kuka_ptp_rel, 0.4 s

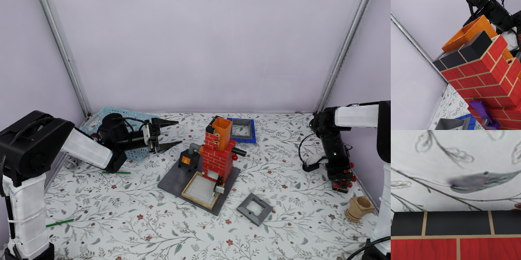R joints 0 118 81 -64 28 -68, 331 -480 47, -17 -47 -87, 94 -33 -1, 91. L joints -24 114 51 69 55 32, 366 89 208, 19 -98 7, -76 -20 -62, 61. Camera -184 17 678, 77 1 -64, 1 -100 -1

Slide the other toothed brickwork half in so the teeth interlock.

R: PTP_REL {A1 -0.02, A2 0.25, A3 0.08, A4 0.11, A5 0.03, A6 -0.04}
R: GRIP(61.2)
L: GRIP(62.3)
